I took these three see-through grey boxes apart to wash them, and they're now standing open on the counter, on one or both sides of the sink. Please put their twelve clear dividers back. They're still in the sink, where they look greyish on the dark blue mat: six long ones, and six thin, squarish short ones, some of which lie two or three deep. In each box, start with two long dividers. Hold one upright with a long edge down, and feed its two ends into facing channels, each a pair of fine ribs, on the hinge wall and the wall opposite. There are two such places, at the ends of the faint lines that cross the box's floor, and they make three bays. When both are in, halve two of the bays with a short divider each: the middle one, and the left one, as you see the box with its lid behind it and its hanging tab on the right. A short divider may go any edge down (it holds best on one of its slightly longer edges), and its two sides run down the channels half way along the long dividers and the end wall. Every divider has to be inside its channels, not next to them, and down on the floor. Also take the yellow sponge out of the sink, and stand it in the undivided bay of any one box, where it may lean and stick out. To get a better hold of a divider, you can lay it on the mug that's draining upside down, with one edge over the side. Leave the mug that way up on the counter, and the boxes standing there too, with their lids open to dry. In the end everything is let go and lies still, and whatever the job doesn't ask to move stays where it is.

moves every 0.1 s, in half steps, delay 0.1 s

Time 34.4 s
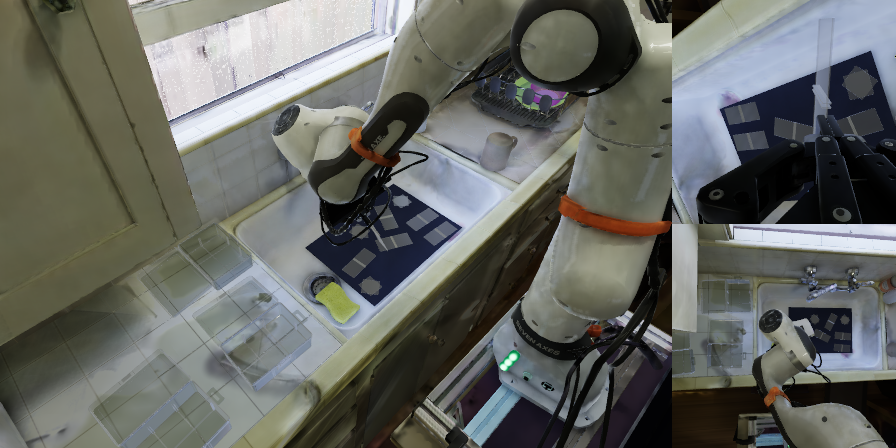C546 R518682424546588513418548470001e566544372

R448500433500510520499
R461500447502510516499
R459500445502510518499
R453500441502510518499
R446500433502510520499
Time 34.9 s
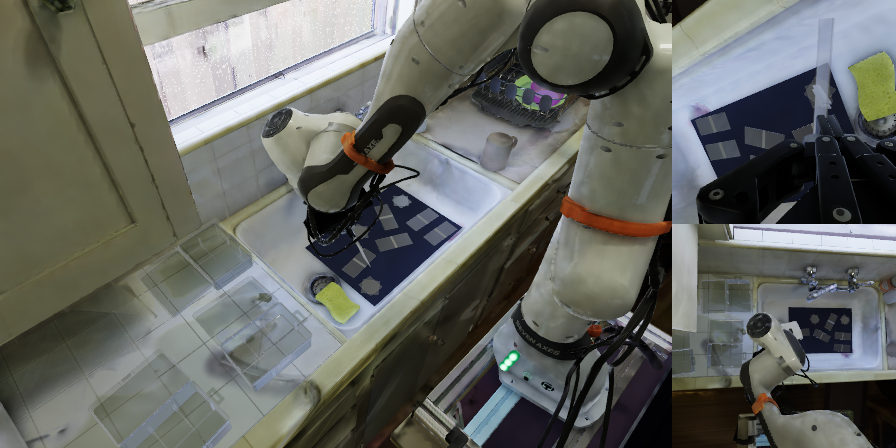C546 R508682414538592509413539471001e566544370

R461500447504510516499
R459500445502510516499
R455500443502510518499
R447500435500512520499
R461500449502510516499
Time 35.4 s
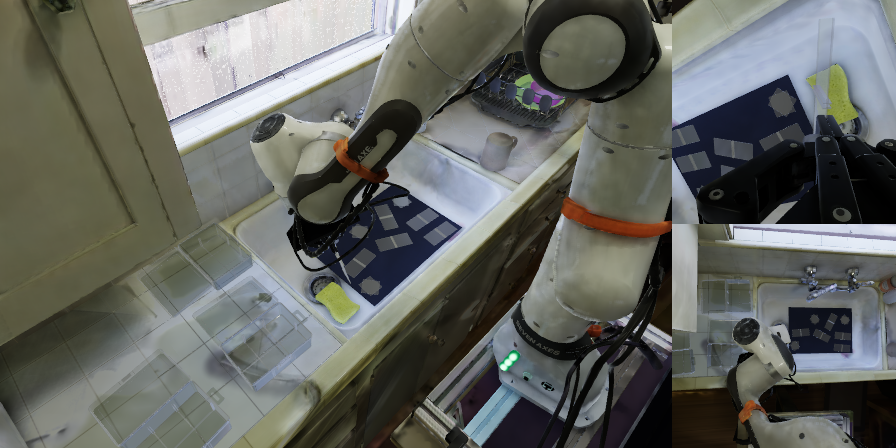C546 R498683404530595506409531472001e565543368

R459500447502510516499
R455500445502510518499
R445502437502512520499
R461502449502510514499
R459504445502512514499
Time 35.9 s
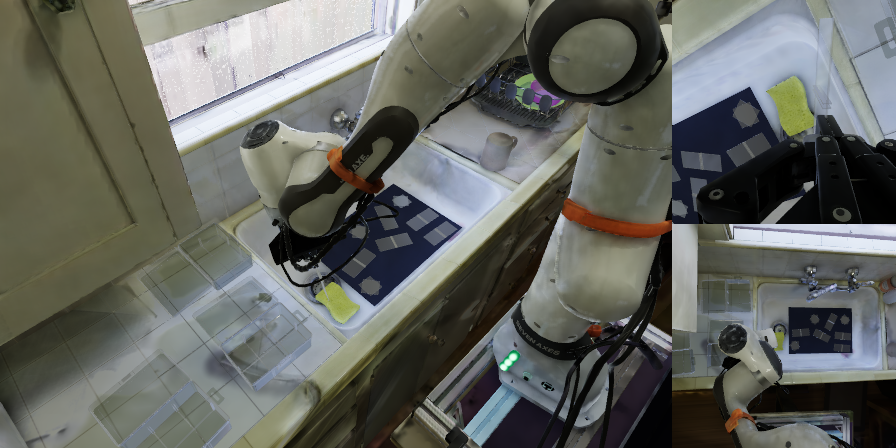C546 R487682392520598504406520473001e564543366

R453506445500512516499
R441506437500512520499
R455508451500512514499
R453514449500512514499
R451518451500512514499
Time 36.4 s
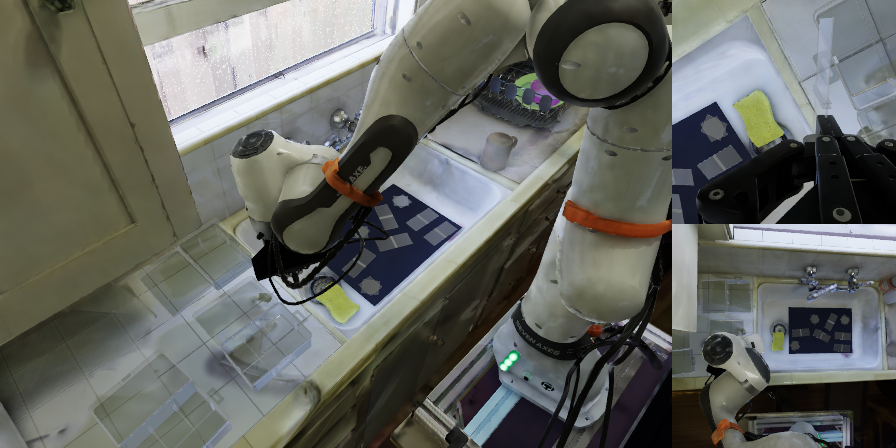C546 R479682383512599502404512475001e563544364

R449520453500512516499
R453524455500510514499
R459526463500510510499
R465526471500510508499
R469524477500510508499
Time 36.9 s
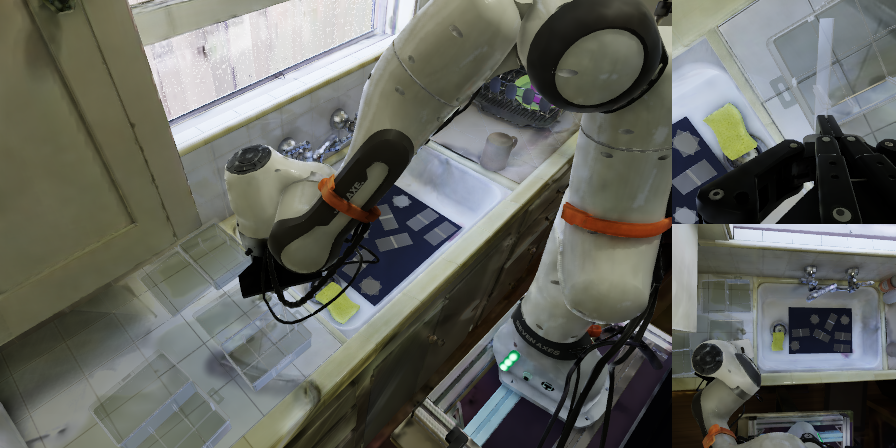C546 R471684374504600500403504476001e561545364

R474526485500510506499
R480526490500510504499
R484526492500510504499
R486528494500508504499
R486528494500508504499
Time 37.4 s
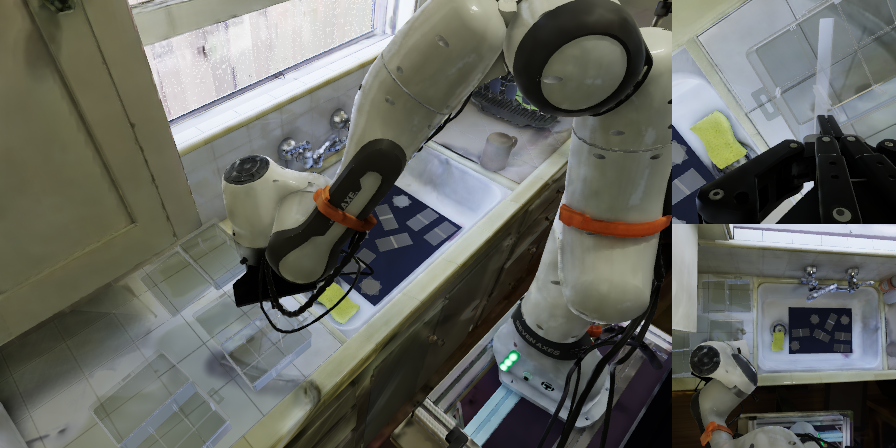C546 R468687372502600500403501477001e558546364

R488524494502508502499
R490518496502508502499
R492512498502508502499
R492510500502508502499
R494508502502508502499
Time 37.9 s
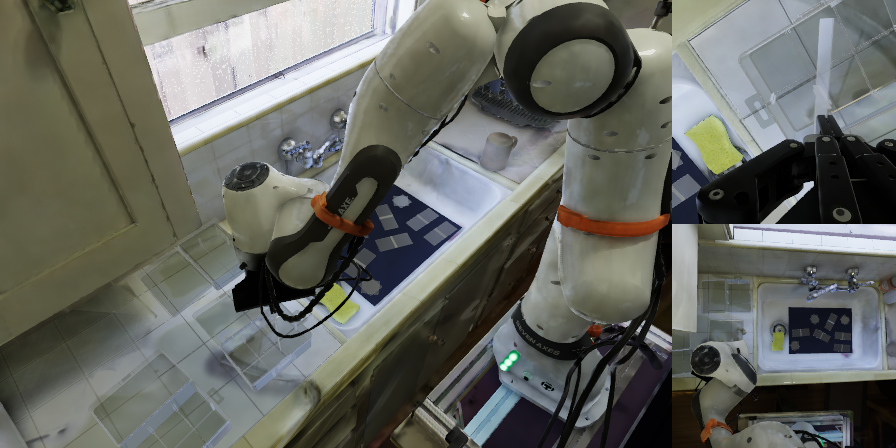C546 R468689371501600499403501477001e556547365

R494508502502508502499
R496508502502506500499
R498506502
R498504504
R498502504
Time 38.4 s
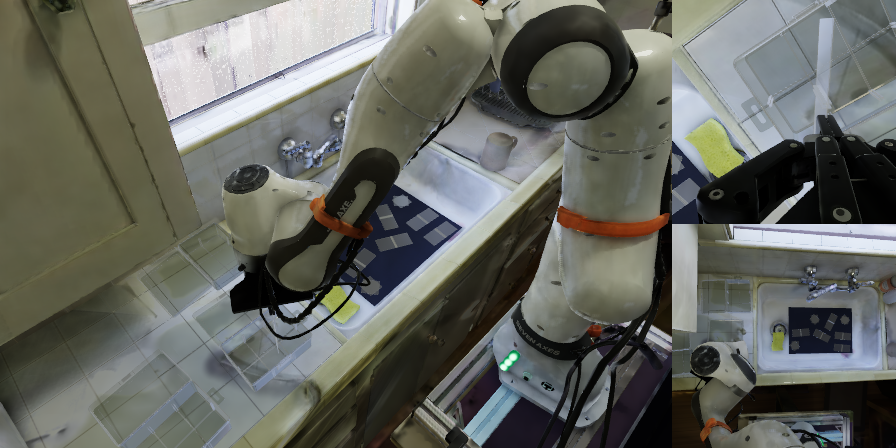C546 R467690370501600499402500481001e555548364

R500500504
hold
hold
hold
hold
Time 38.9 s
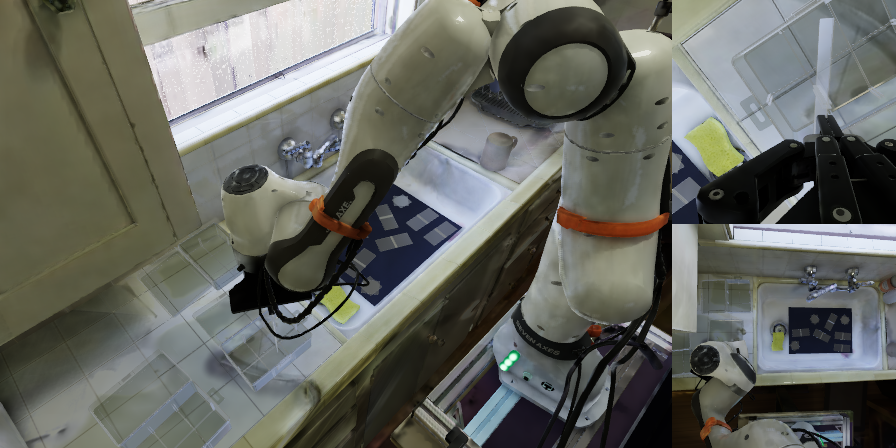C546 R467691371501600500402501481001e555548364

R502506500
R504514500500500502499
R504522500
R506528498
R508532498
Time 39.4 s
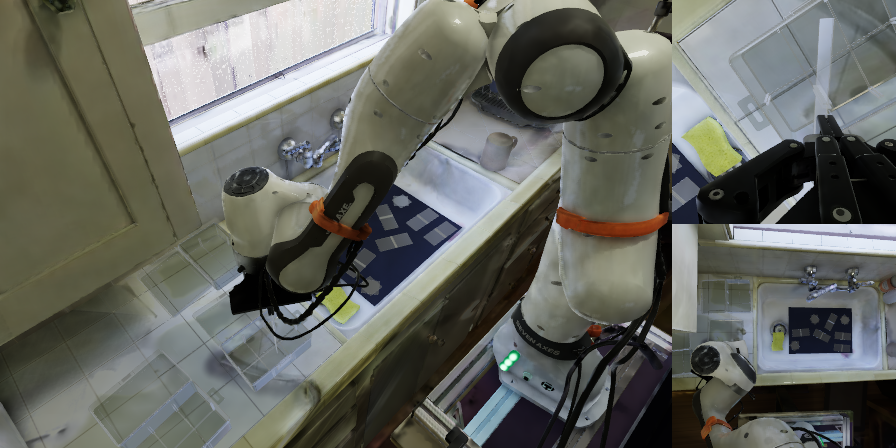C546 R466692371500600500402500481001e554549365

R508530498
R508522498
R506512498
R506506498
R502502498502484502499
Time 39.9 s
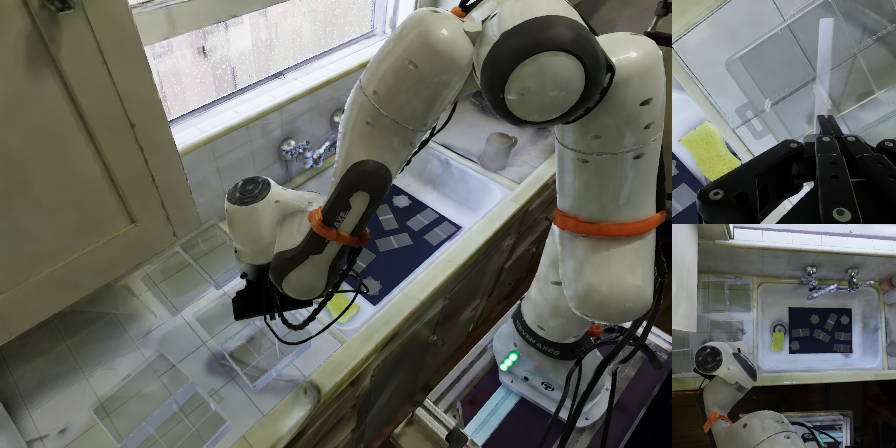C546 R467696371500600500402500481001e551550365

R500500496502468502499
R498500494500454500499
R498502494498446500499
R496502494498442500499
R494502496498442500499
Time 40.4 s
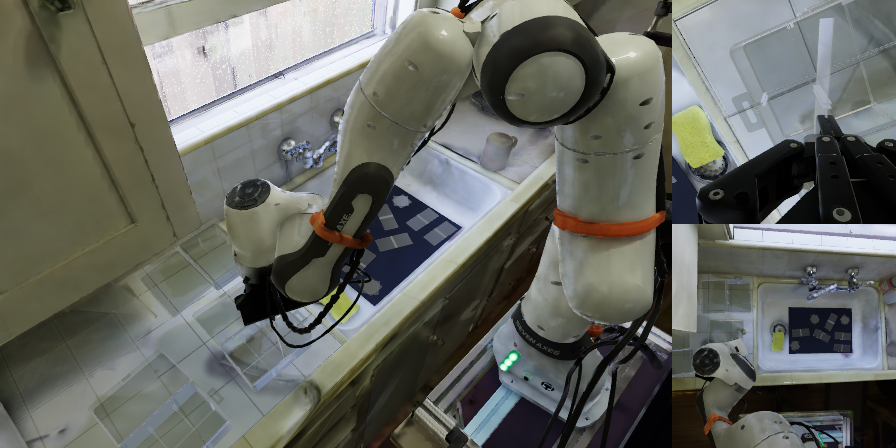C546 R466696370499600501409500459001e551551365

R492502498498440500499
R492502498498440498499
R494502498498456498499
R498502500496472498499
R500502500496484498499
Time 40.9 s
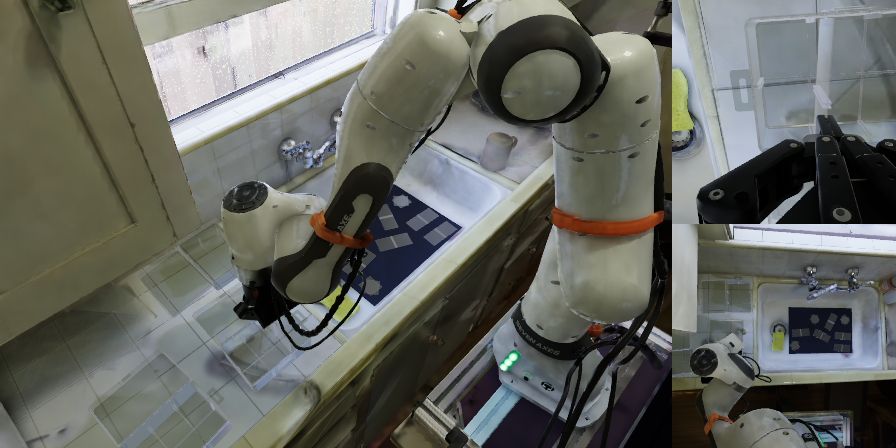C546 R465696369499600501423500436001e551551367

R502500502496490498499
R502500502498492498499
R502498500498494498499
hold
hold
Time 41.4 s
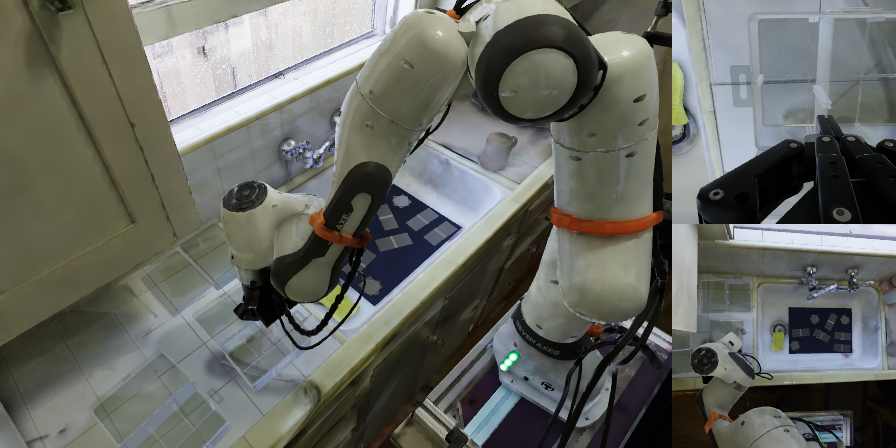C546 R464697369499600501427500432001e551551367

hold
hold
hold
hold
hold
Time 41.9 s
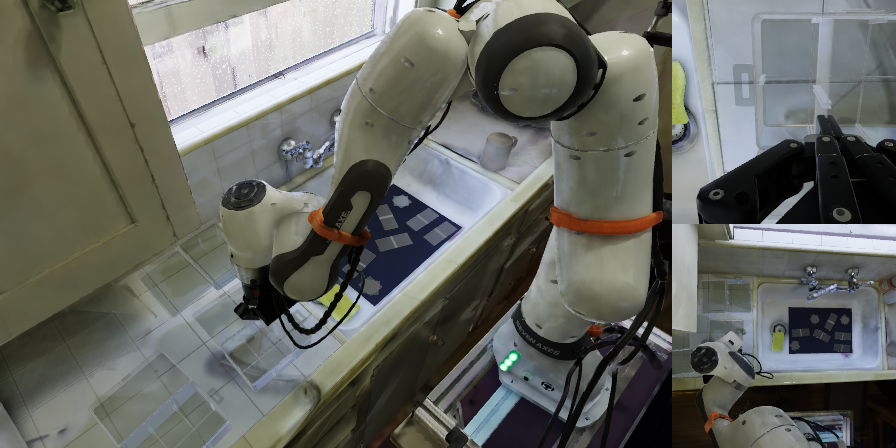C546 R465696369500600500427500431001e551551368

R500502498
R500504498
R500504498
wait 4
R498502500
R498504500
R498504500
hold
hold
hold
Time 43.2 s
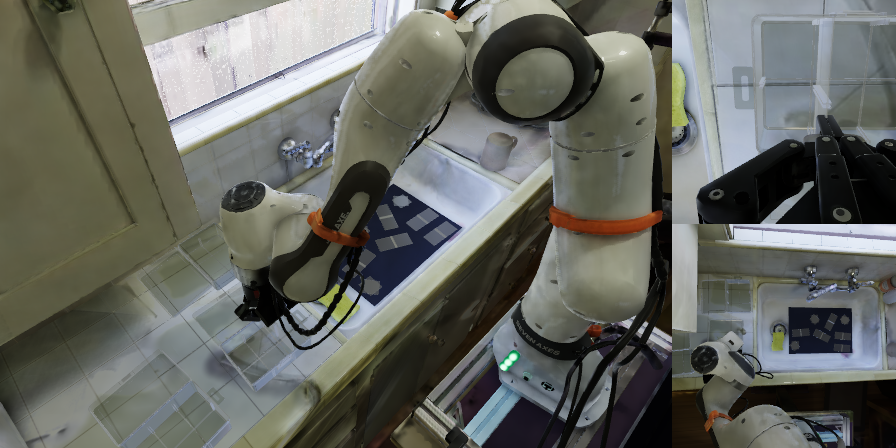C546 R465697369500600500427500432001e550552368

hold
R498502502
R498504502
R498504502
R498502500
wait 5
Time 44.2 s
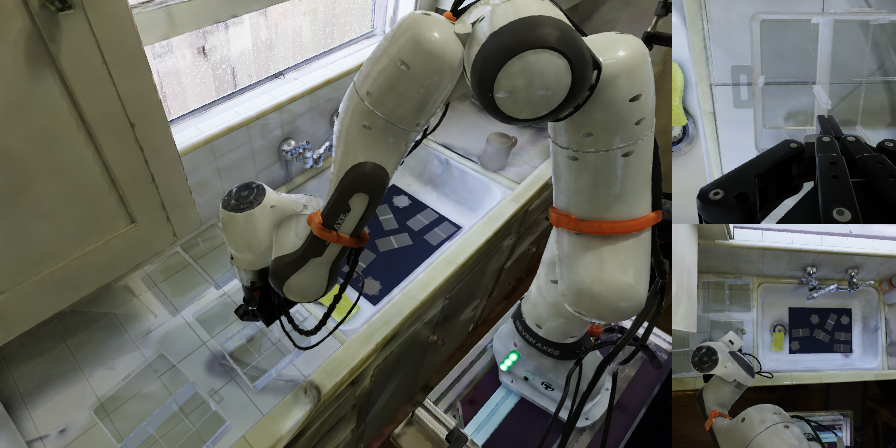C546 R465698369500600500427500431001e550552368

hold
R500502500
R500504498
R502504498
R502504500
hold
hold
hold
hold
R502502500
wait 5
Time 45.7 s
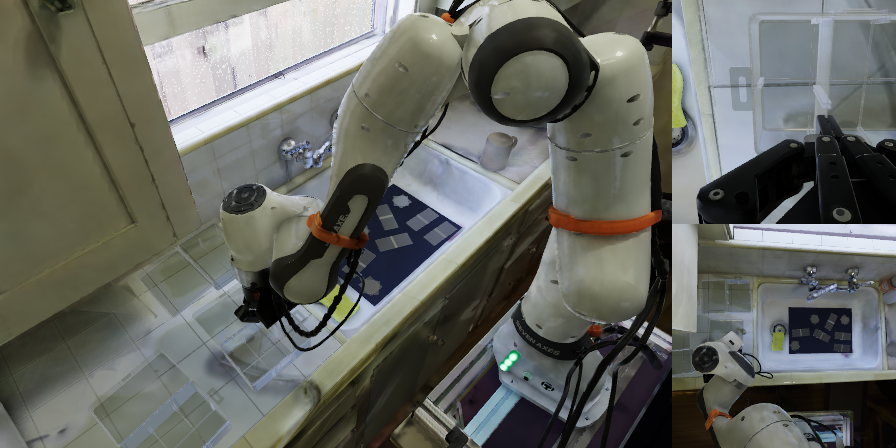C546 R465698369500600500427500432001e549552368

R502502500
R502504500
R502504500
R502504500
hold
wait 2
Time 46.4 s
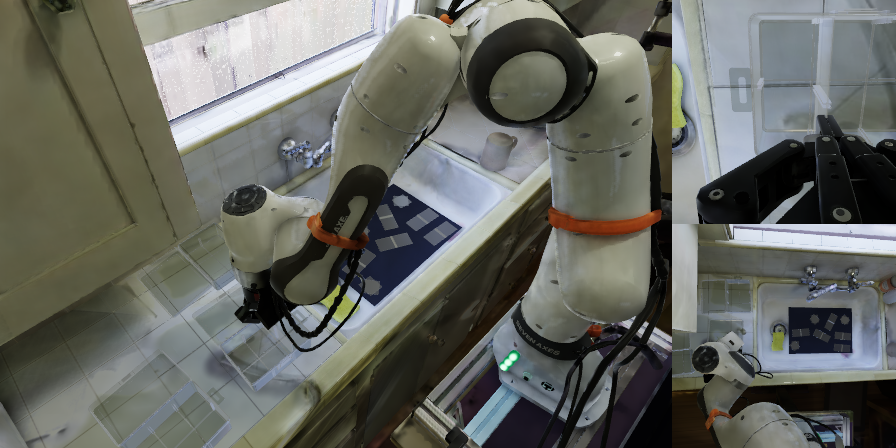C546 R465699369500600500427500432001e549553368

hold
R502502500
R502504500
R502504500
R502506500
R500504500
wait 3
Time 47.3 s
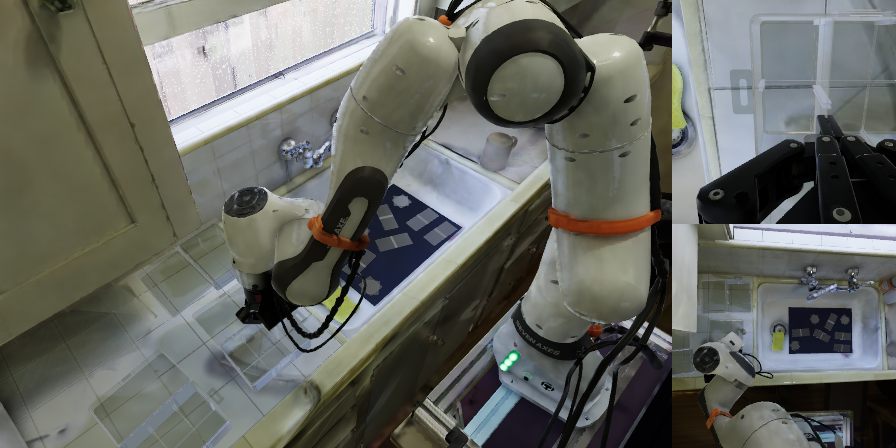C546 R465700369500600500427500432001e548553368

hold
R500506500
R500510500
R500516500
R500518500
R498520500
R498518500500500502499
R498516502
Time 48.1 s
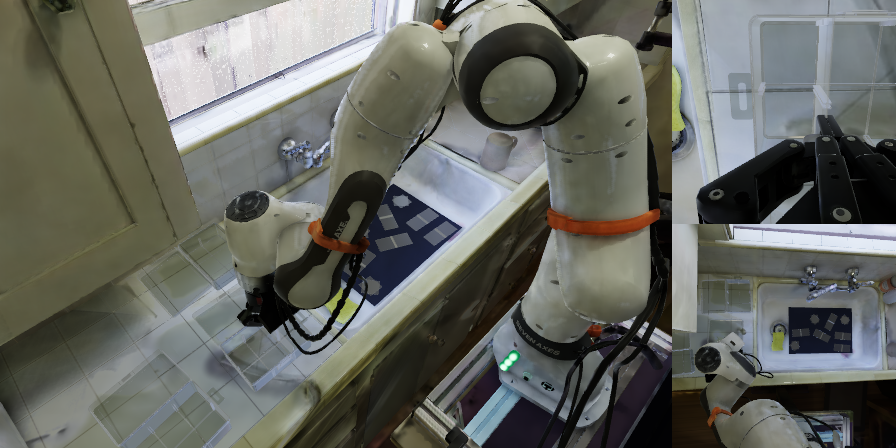C546 R465702369500600500427500432001e547554369

R498514502
R500514502
R500512500
R500510500
R500510500
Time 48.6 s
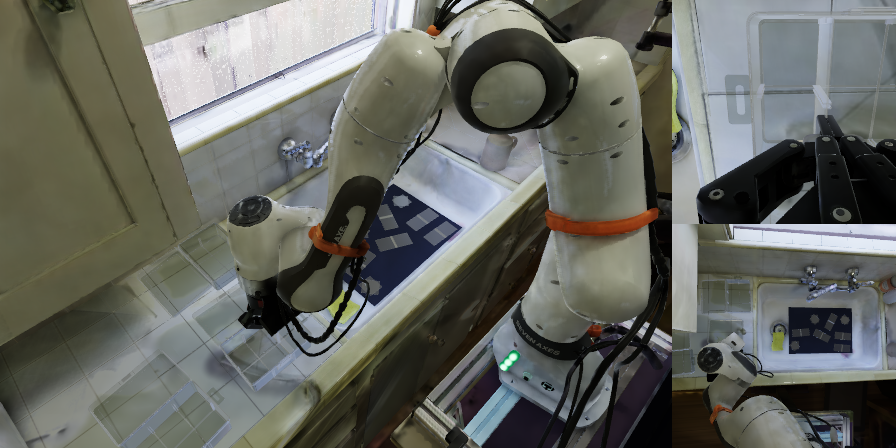C546 R465705369499600500427499432001e546555369

R500508500
R500508500
R500508500
R500508500
R500508500
R500508500
R500508500
R500508500
R500508500500500500517
R500508500500500500517
R500506500500500500515
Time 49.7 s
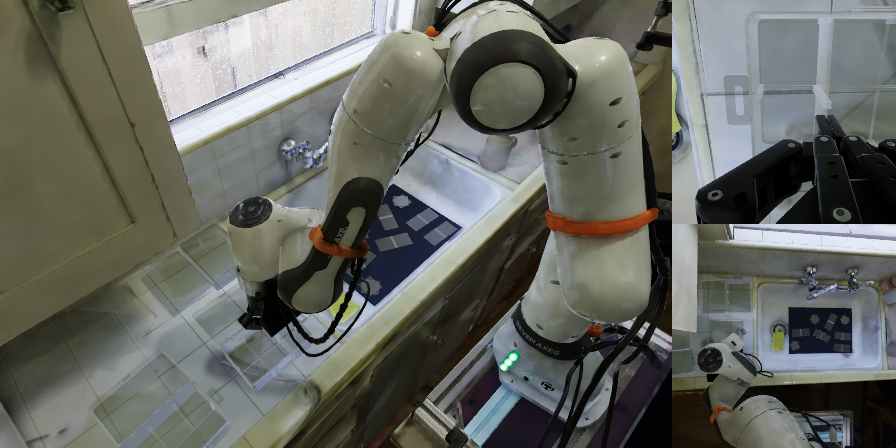C546 R465706369499600501427499432013e545556369

hold
R496492502
R494488502
R496488502
R498490502
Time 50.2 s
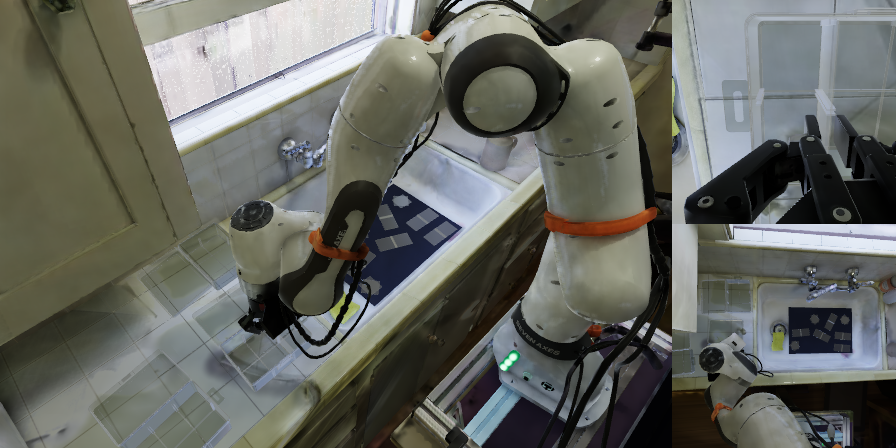C546 R465707369498600500427499432018e544557369

R500490500
R502492500
R504494500
R506474500
R508454500
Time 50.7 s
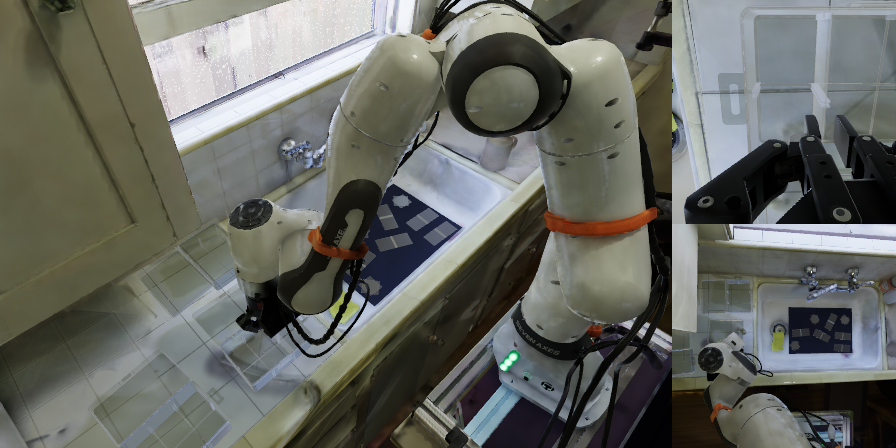C546 R464706370497600501427499432018e546556369

R510436502
R516426504
R535444525498492498540
R557466549496484496540
R561488551496482496539
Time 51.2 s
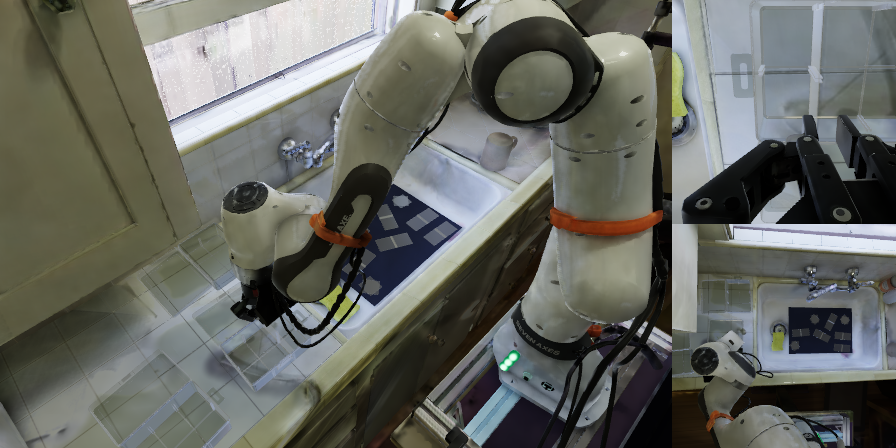C546 R465695373497600503428500430031e551551368

R569504562494480496530
R569510562494478498520
R569512564494476498510
R549508543494482502500
R549508545494480502500
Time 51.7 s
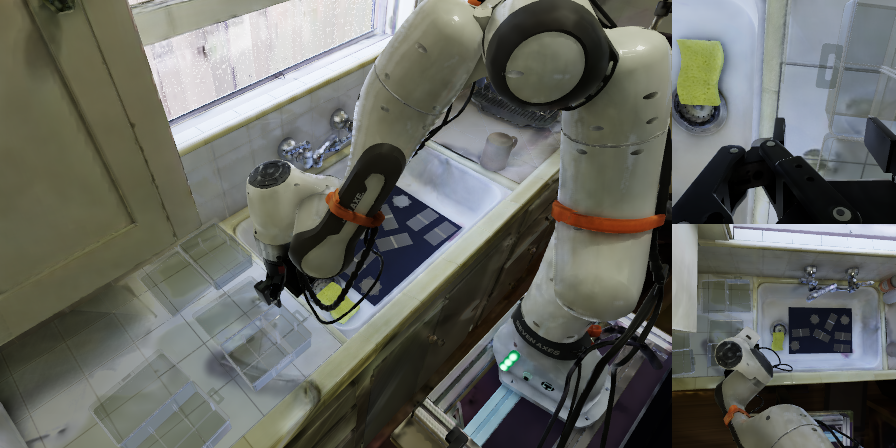C546 R476697386501600503436503423061e556549371

R549508549496478504500
R557510559496476504500
R545508545496482504500
R549508551496480502500
R551510555496478502500
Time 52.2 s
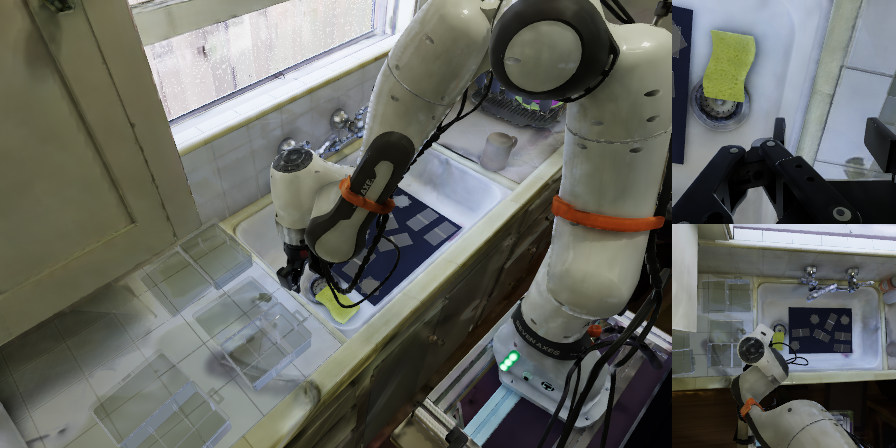C546 R484699396501600502444502417061e559548375

R555510565496476504500
R543508551496482504500
R547512553498480504500
R549514555498478504500
R555516563498476504500
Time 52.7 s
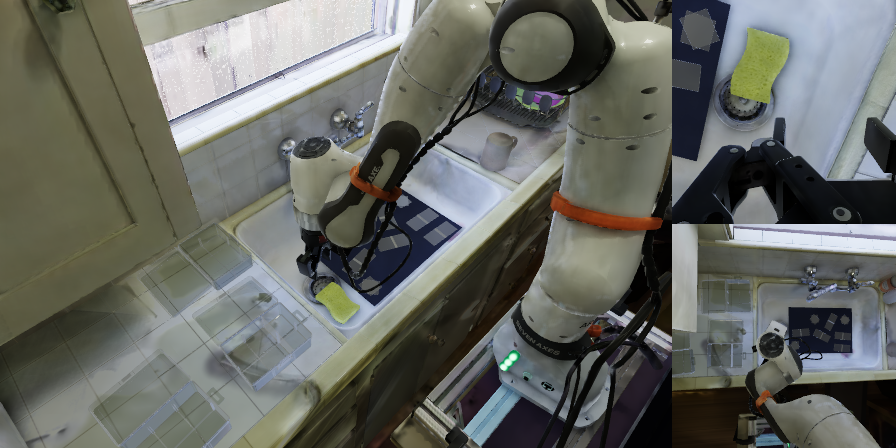C546 R491700406502600501453502412061e562548378

R560522573498474504500
R562524577498474504500
R560528577498472504500
R556534575498472504500
R554540575498472504500
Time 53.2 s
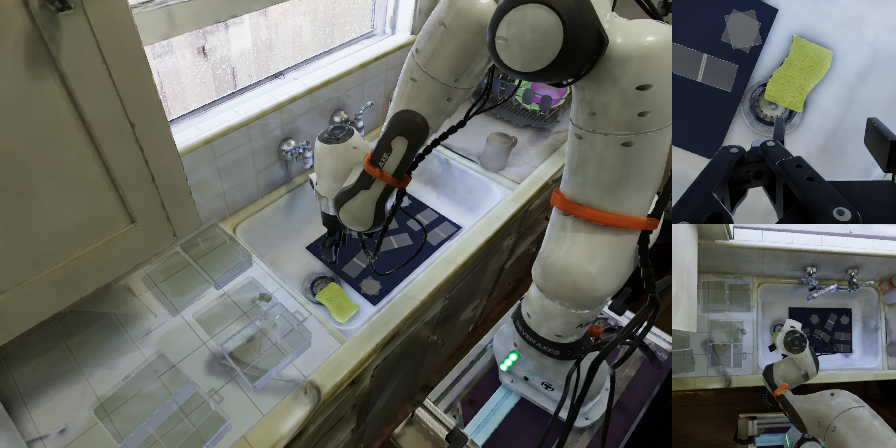C546 R502703419502600501465502406061e565548383

R554544575498472502500
R552548575500470502500
R550550577500470504500
R546550581500472504500
R544552583498472504500
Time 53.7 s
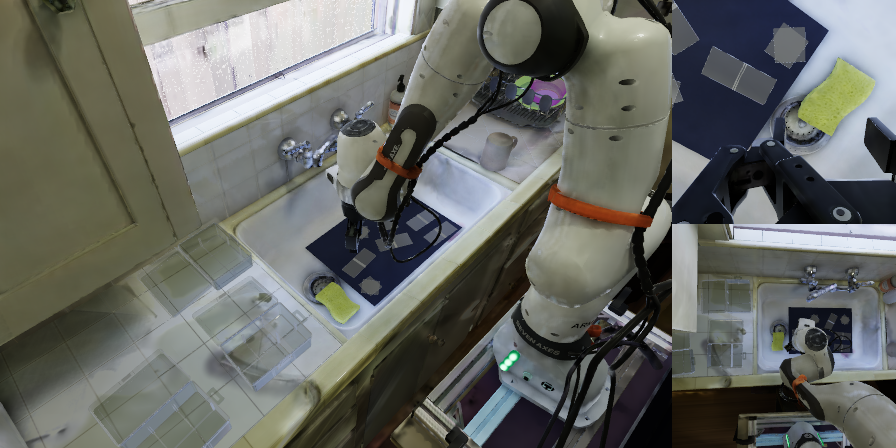C546 R515709434502600502481502402061e567551391

R544556583498472504500
R542558585498472504500
R542560583500472504500
R542562583500472504500
R542562583500470504500
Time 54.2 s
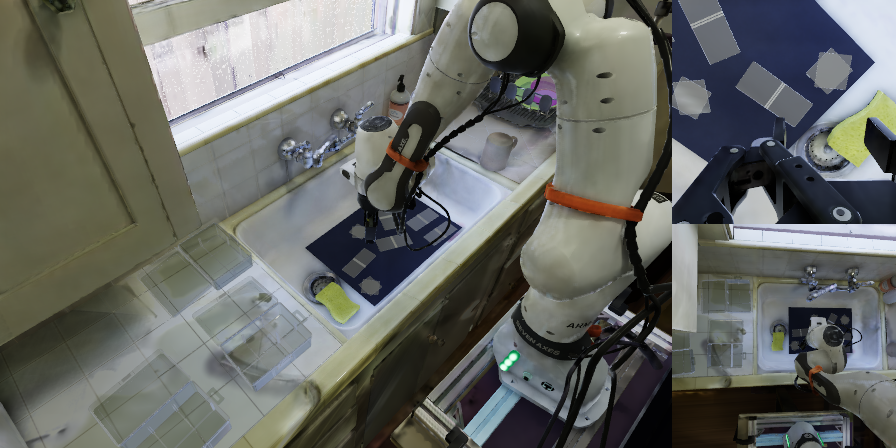C546 R525715446503600502493502400061e569556399

R527550561500478504500
R527552563500478504500
R529552565500476504500
R534556573500474506500
R527548559500480506500
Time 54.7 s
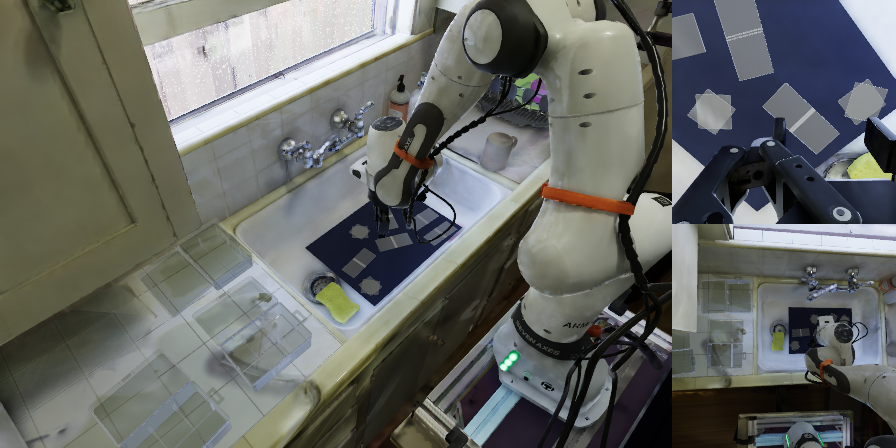C546 R533722458504600502507502400061e572562408

R531554563500480506500
R533558565500476506500
R534560571500474506500
R536572571500476506500
R533578565500478506500
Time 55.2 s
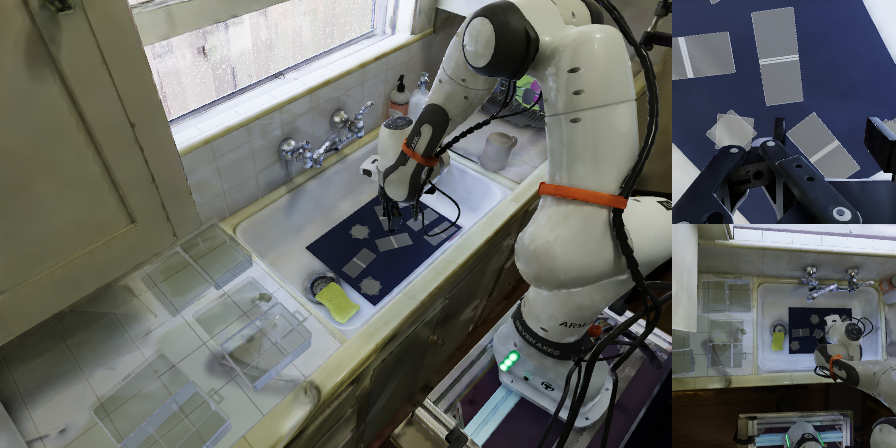C546 R540728467503600502517502401061e575568415

R523580555500480506500
R511566540500484506500
R501562530500488506500
R498556522502490506500
R496552518502492506500
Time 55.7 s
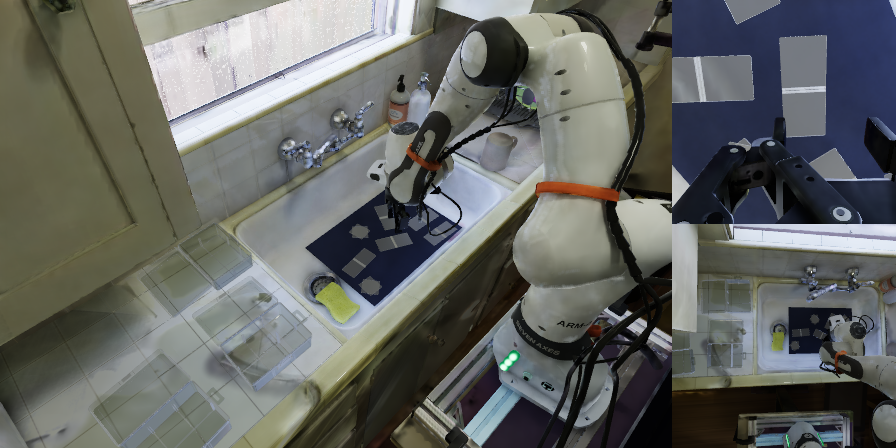C546 R545737474503600502524501403061e578577422

R498550516502492506500
R498546514502494504500
R498542514502494504500
R498540514502494504500
R498540512502494504500
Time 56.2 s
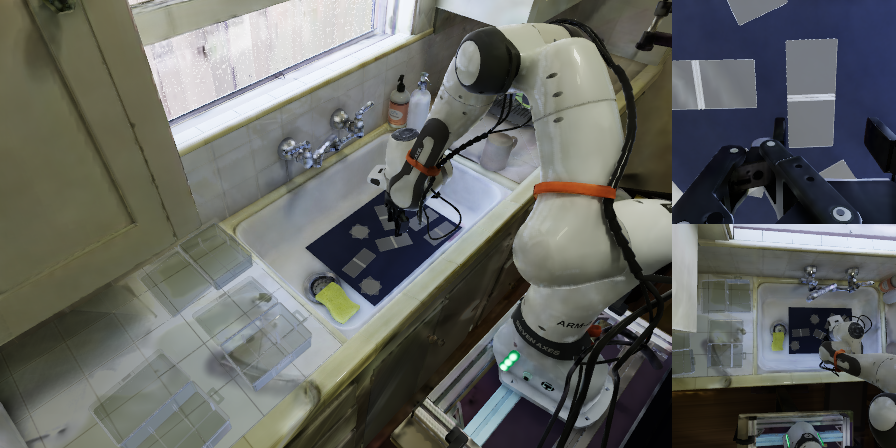C546 R546742476503600502525501403061e577582424

R498538512502492504500
R496532510502494504500
R496528508502494504500
R494522508502494504500
R494520506502494504500
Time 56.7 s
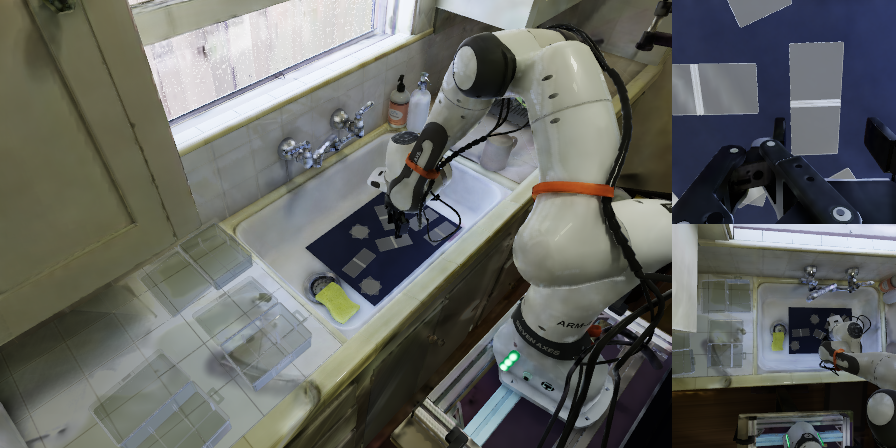C546 R546745476503600502526501403061e577584425

R494518506502494504500
R496518506502494504500
R498518504500496504500
R498514504
R498508502
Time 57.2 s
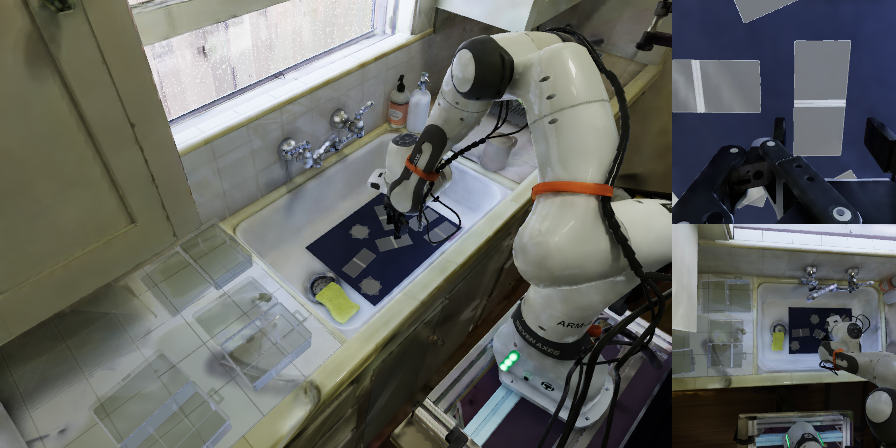C546 R546747477502600502528502404061e577586426

hold
hold
R500496500
R500496498
R500496496
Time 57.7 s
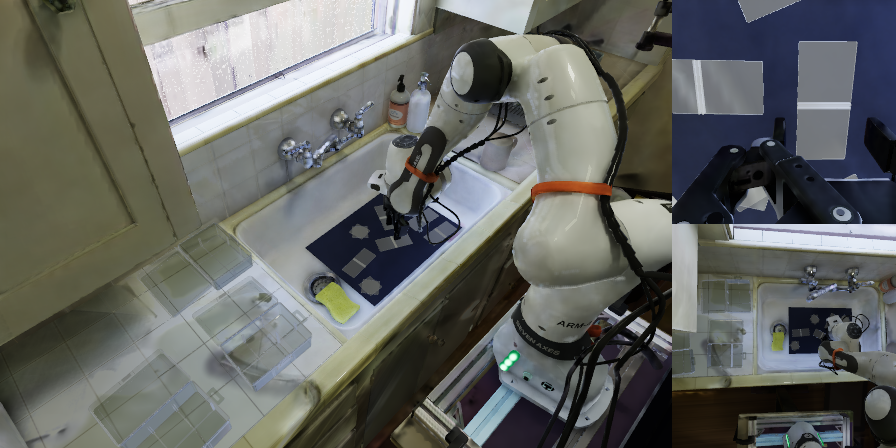C546 R546748478501600503529502404061e577587426

R498496496
R498496496
R498496496
R500498496
R502498496
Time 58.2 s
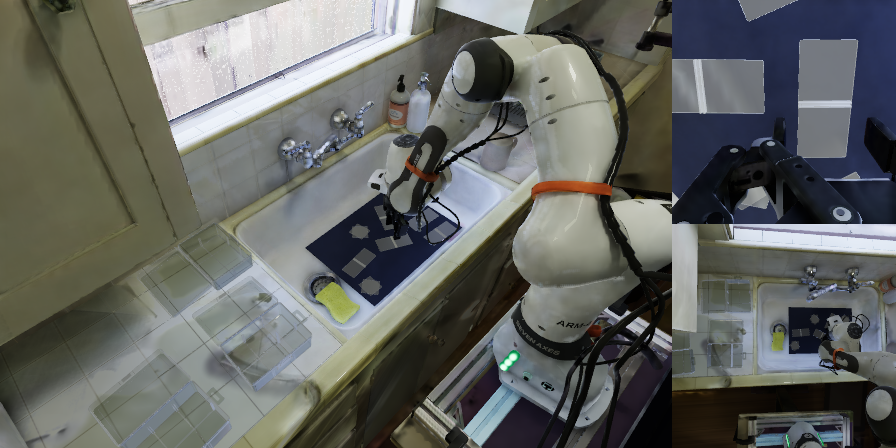C546 R545748478500600502528502404061e578587427

R502498496
R502498496
R502498496
R502498496
R502498496
R502498496
R502496498
R502496498
R502496500
R502496500
R506514498500500500495
R510530498500500500495
R510530498
R510542500
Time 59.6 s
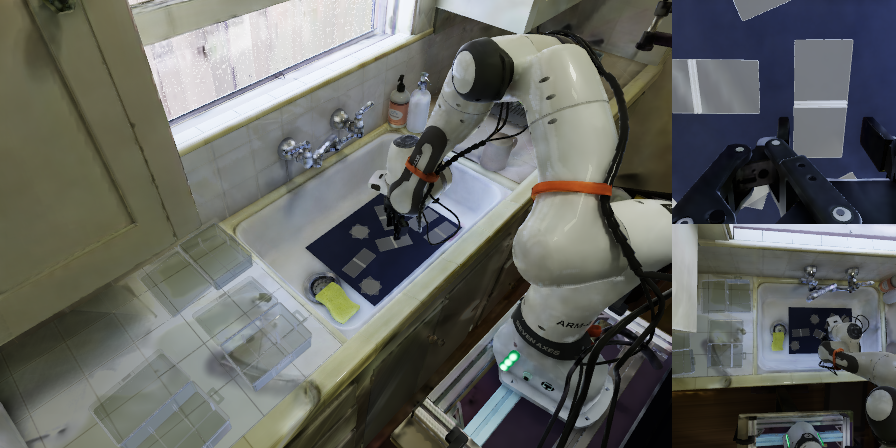C546 R546748477501600502528501404056e578587427

R508548502
R506548506
R500550512
R498548518
R494546520506498502500
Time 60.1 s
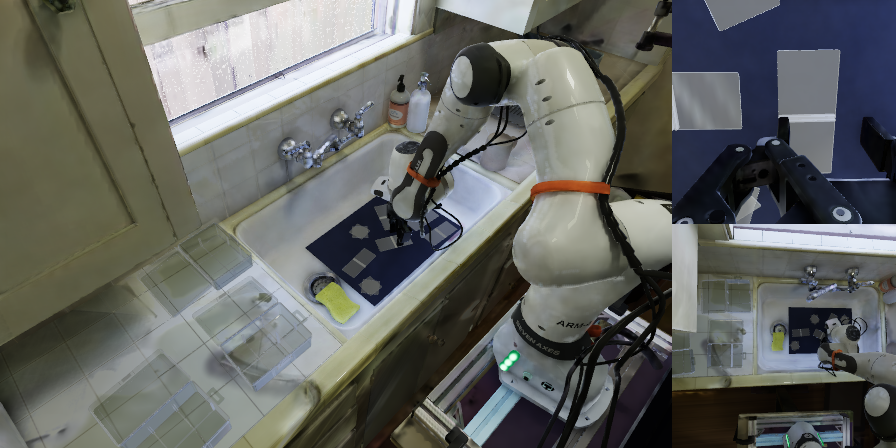C546 R548752474502600500527499404056e578590428

R494538520506498502500
R494538520506498502500
R494538520506498500500
R492538520506498500500
R492536520506498500500
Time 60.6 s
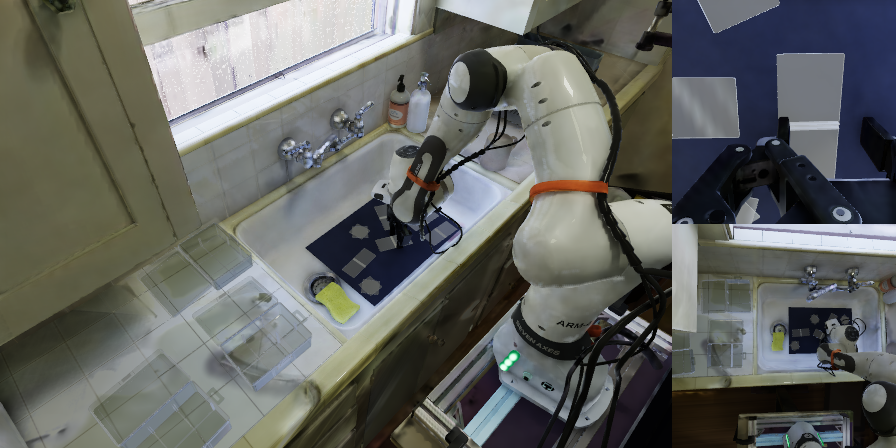C546 R549755474501600500527499404056e578592429

R492532518506498502500
R492528518506498502500
R494526518506498502500
R494524518506498502500
R494522518506498500500
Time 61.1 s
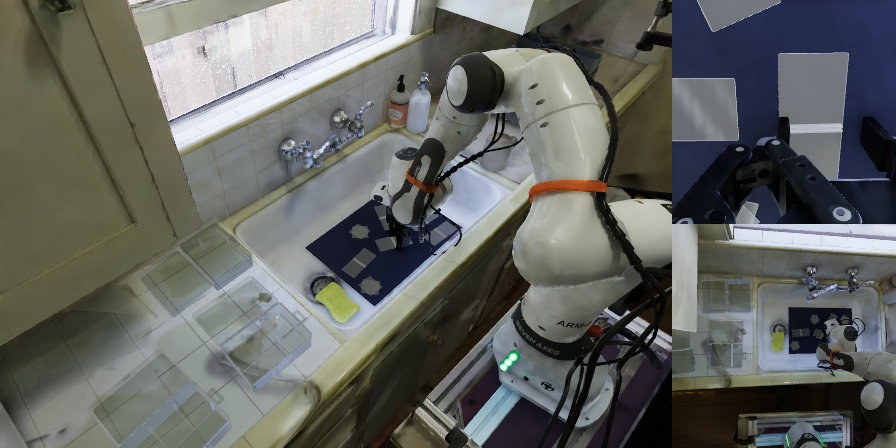C546 R548757475501600500528500404056e577594429

R496522514
R496516510
R496510506
R498504504
R496504504
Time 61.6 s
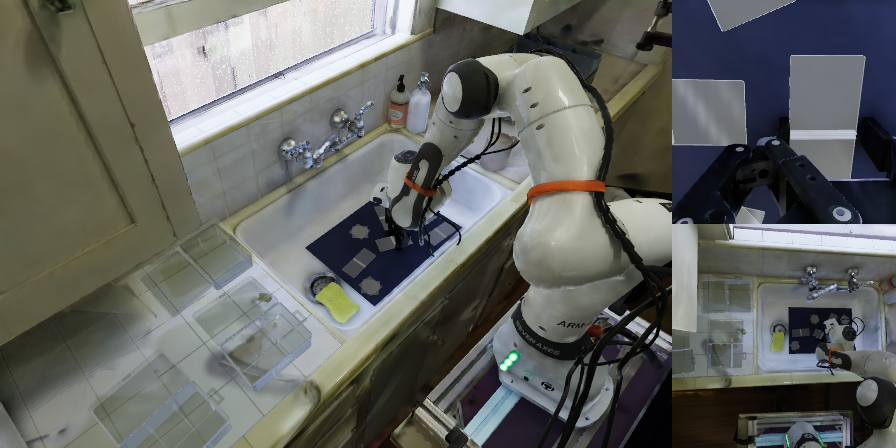C546 R548759476501600502529502404056e575596429

R496504504
R496504504500500502460
R496504504500500502460
R498504500500500500460
R500506492498500500460
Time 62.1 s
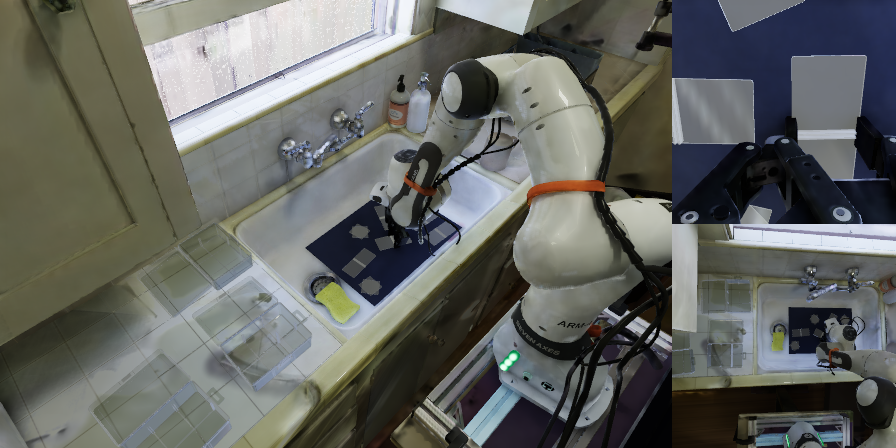C546 R547759478501600503529503404046e575597429

R500506492498500500460
R500506492498500500460
R500506492
R500506492
R500506492
R500506492
R500506492
R500506492
R500506492
R500506492
R500506492
R500506492
R500506492
R500506492
R506474496498504500490
R514440500498508500490
R534410511498520500490
R554380519498530500490
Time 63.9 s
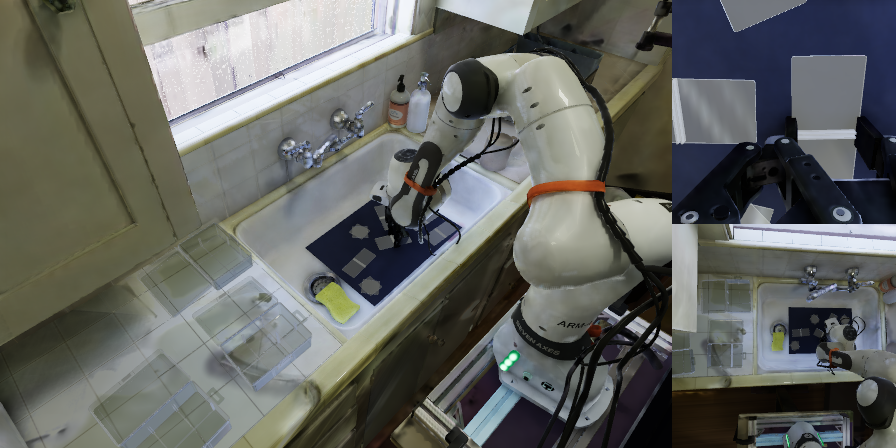C546 R548757480500600504527504404046e577594429

R578362522494544500490
R594354520492552500490
R600352516492558500490
R600356512492560500490
R598360508492560502490
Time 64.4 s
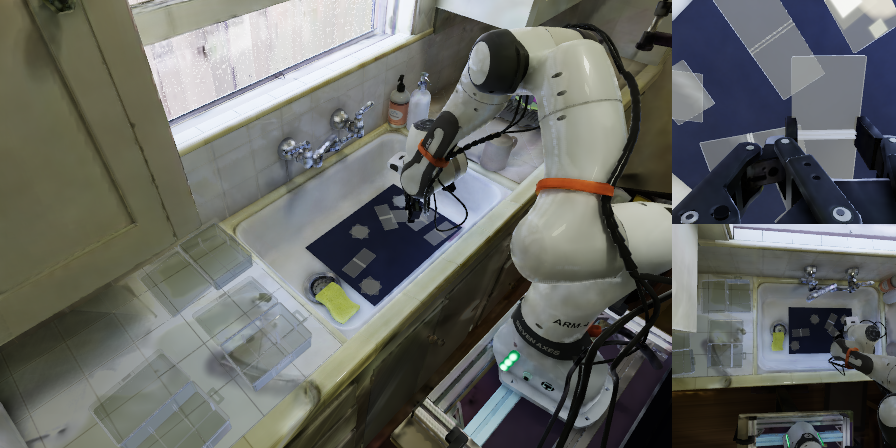C546 R563737491501600505500505400046e586581425

R594364506492558502490
R592366508492558502490
R590368508492560502490
R588368508492560502490
R588370510492560504490
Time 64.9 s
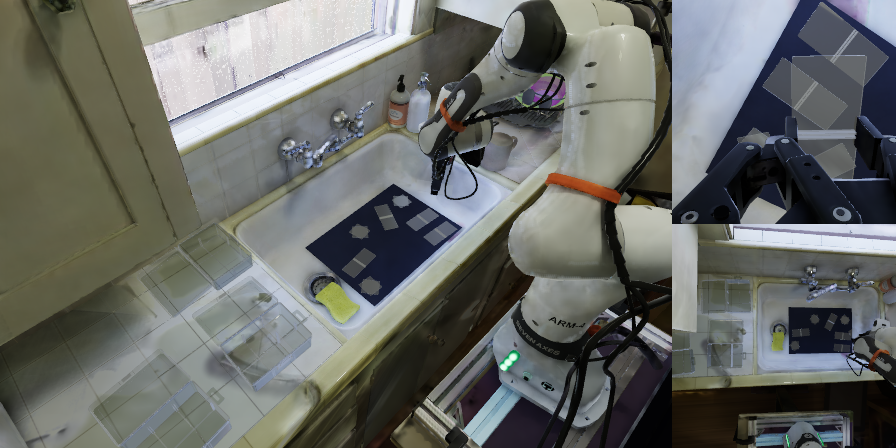C546 R581717500502600504466504406046e595569419

R588370514492558504490
R588372520492558504490
R591378524492560502490
R593384528494560502490
R587402526494554504490
